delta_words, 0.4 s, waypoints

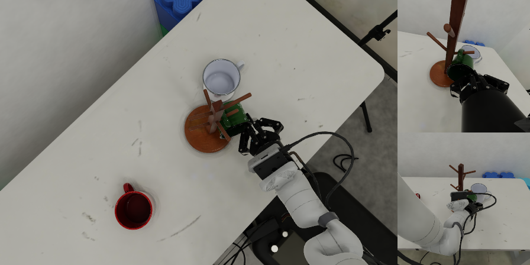R 136 805 158, -33 52 79, 78 -33 54, 9. Camera 914, 0 99 15, 100 0 0

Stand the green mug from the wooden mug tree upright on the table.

R right 59 up 43 away 23 tipaway 0 close 9
